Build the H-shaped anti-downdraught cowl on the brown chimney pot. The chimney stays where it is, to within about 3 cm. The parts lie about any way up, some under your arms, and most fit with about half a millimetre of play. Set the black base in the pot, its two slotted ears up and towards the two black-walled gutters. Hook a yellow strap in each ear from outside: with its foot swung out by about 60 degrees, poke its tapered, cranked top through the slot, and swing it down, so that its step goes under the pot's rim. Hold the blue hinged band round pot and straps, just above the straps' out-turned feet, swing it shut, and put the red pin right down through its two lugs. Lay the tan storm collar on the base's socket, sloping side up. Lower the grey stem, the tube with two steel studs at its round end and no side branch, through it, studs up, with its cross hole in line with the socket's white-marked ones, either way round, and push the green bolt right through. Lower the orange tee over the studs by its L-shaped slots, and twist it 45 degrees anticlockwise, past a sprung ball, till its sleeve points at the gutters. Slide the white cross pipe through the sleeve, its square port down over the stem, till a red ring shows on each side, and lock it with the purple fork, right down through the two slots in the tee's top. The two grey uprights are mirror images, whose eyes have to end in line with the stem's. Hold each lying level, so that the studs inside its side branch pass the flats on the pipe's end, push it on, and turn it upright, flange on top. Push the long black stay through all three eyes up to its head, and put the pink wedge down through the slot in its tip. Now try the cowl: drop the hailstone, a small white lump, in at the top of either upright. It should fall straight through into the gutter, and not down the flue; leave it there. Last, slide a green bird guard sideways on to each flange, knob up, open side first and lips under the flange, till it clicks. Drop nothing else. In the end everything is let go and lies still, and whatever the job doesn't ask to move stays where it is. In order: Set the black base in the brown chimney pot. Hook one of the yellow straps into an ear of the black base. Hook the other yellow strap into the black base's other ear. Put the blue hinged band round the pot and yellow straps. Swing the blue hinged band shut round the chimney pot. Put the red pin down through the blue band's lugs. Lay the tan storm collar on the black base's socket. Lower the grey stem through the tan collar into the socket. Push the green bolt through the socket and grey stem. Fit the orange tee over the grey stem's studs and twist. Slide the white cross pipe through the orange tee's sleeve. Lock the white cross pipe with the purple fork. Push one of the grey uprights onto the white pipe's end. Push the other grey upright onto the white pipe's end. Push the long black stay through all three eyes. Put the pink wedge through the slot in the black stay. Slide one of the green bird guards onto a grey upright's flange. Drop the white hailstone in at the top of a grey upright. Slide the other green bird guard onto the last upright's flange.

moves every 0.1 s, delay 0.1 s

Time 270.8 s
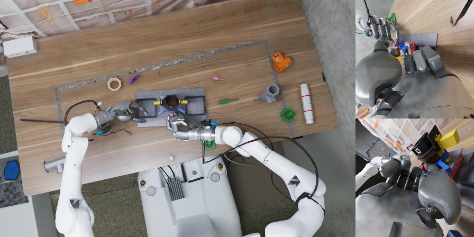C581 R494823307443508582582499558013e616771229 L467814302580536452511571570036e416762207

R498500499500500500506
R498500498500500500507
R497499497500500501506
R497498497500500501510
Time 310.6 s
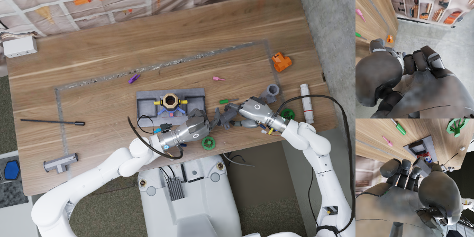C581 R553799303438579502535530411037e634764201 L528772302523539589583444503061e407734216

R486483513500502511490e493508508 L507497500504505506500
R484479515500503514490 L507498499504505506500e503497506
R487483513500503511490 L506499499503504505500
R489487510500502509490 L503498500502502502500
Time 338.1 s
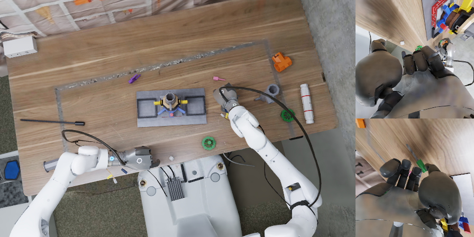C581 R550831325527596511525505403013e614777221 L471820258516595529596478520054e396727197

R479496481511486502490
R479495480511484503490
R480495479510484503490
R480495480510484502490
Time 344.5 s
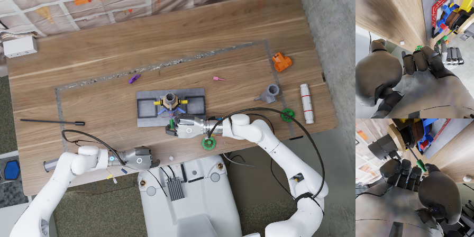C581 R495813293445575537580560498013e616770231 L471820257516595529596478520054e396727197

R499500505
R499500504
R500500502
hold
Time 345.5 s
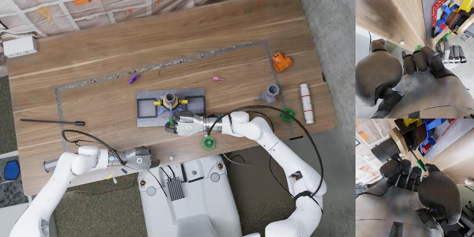C581 R494813296445574537580560498013e614770233 L471820257516595529596478520054e396727197

R500500507
R500500506
R499500506
R499500507
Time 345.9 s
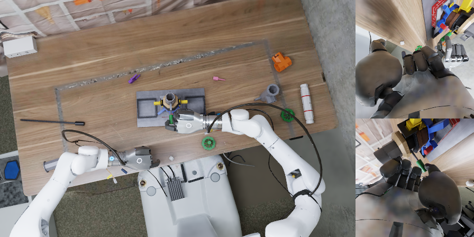C581 R494813298445574537580560499013e613769234 L471820257516595529596478520054e396727197

R499500505
R499500505
R499500507
R500500506
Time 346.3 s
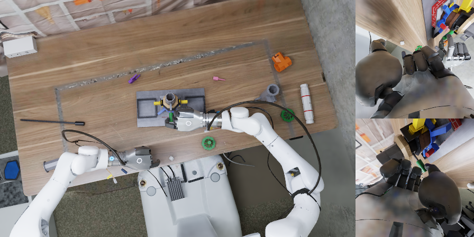C581 R494813300445574537580560498013e612769235 L471820257516595529596478520054e396727197

R499500505
R499500506
R499500506
R499500506
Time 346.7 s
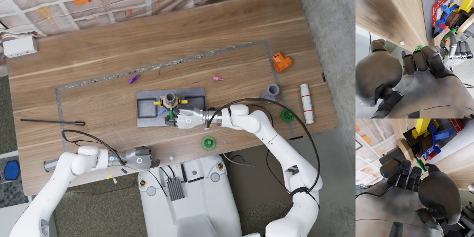C581 R494813303445574537580560498013e611769237 L471820257516595529596478520054e396727197

R499500506
R500500505
R500500506
R500500508
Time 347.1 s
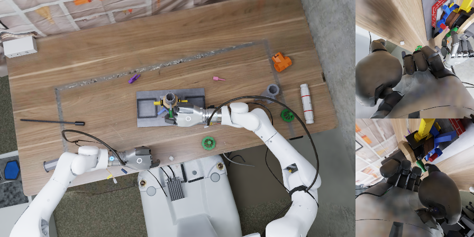C581 R494813304444574537580560499013e610768238 L471820257516595529596478520054e396727197

R500500507
R500500504
hold
hold
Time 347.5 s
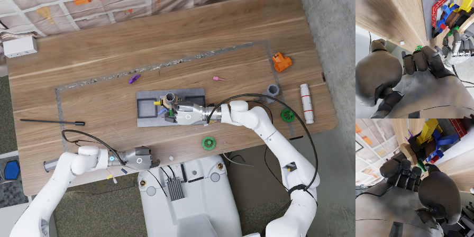C581 R494813306445574537580560499013e609768240 L471820257516595529596478520054e396727197

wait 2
R499499500500500500514
hold
R498498500501500500505
R497498499500500500495
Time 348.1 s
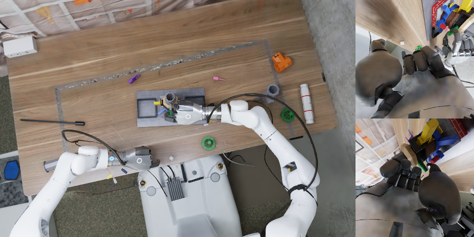C581 R494812306445574538580560499021e609768240 L471820257516595529596478520054e396727197

R497498499500500500505
R498499499500500500508
R498499499500500501511
R499499499500500501508
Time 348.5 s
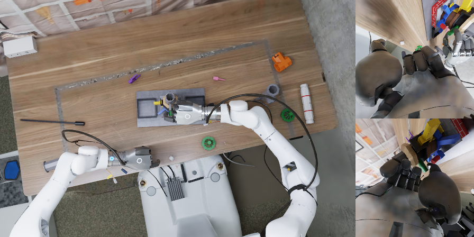C581 R493812307445574538580560499025e608768240 L471820257516595529596478520054e396727197

hold
hold
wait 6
R507494491
R515489483
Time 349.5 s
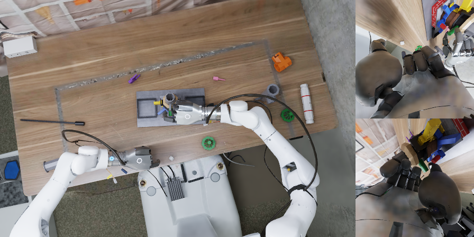C581 R493811306444574538579561499030e610768239 L471820257516595529596478520054e396727197

R525488480
R529487481500502499500
R524490486
R525492500500508501500
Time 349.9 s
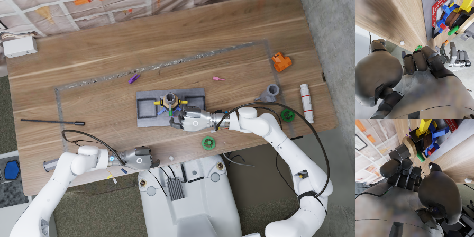C581 R501806298444574538579561498030e619766232 L471820257516595529596478520054e396727197

R529491513499513503500
R530493516499513503500
R530495517499513502535
R532496518498515503535
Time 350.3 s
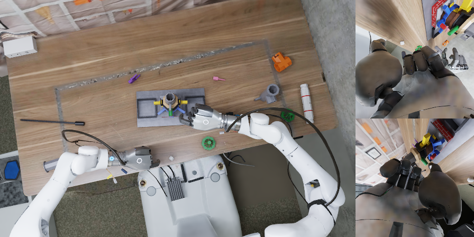C581 R511801303447572546575565485038e627763224 L471820257516595529596478520054e396727197

R527497515498512502518
R527499515498512502500
R530496518498515503500
R527498515498513502500
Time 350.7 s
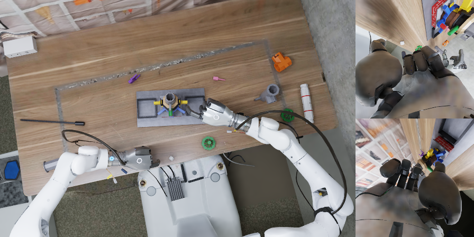C581 R522798309453570553567568470064e632761217 L471820257516595529596478520054e396727197

R526500514497512502500
R529499518496514503500
R525500515497512502500
R525502514497512502500
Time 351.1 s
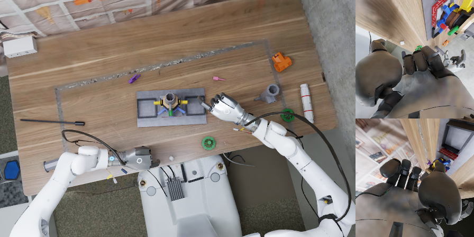C581 R532797316460571558557569456064e635760211 L471820257516595529596478520054e396727197

R528503517496514503500
R524503514496512502500e503498491
R523503514496512503500e503499492
R527503517495514503500
